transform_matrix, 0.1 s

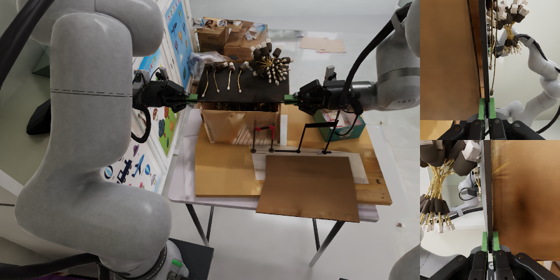R 525 -15 158, -10 99 -6, 3 -5 -100, 4. L 485 288 168, 8 -100 -5, -2 -6 100, 3. Camera -102 2 710, 59 26 -76, 25 -96 -13
right matrix: 0.994 0.033 -0.102 0.525 0.104 -0.052 0.993 -0.015 0.028 -0.998 -0.055 0.158; gripper: 0.004
left matrix: 0.996 -0.024 0.082 0.485 0.081 -0.056 -0.995 0.288 0.029 0.998 -0.054 0.168; gripper: 0.003

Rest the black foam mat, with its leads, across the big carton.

right matrix: 0.995 0.033 -0.093 0.530 0.094 -0.048 0.994 -0.013 0.029 -0.998 -0.051 0.157; gripper: 0.000
left matrix: 0.997 -0.025 0.079 0.487 0.078 -0.060 -0.995 0.288 0.030 0.998 -0.058 0.161; gripper: 0.000
